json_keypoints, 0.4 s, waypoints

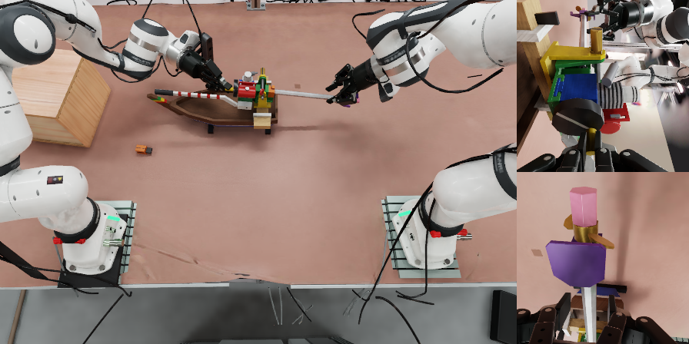R 402 -243 148, 5 63 -78, -100 5 -3, 45. L 405 98 192, -61 -79 -7, 1 -10 100, 13. Camera -225 8 1027, 37 -1 -93, -2 -100 0
{"right": {"points": [395.8, -318.2, 241.2, 434.7, -244.6, 148.8, 369.5, -241.5, 146.9]}, "left": {"points": [478.8, 192.2, 200.4, 405.6, 96.0, 208.6, 405.2, 99.2, 175.9]}}

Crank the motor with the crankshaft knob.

{"right": {"points": [398.5, -309.4, 231.7, 436.4, -235.7, 138.9, 370.8, -233.1, 137.4]}, "left": {"points": [478.6, 192.3, 200.0, 405.5, 96.6, 202.0, 405.2, 98.6, 181.9]}}
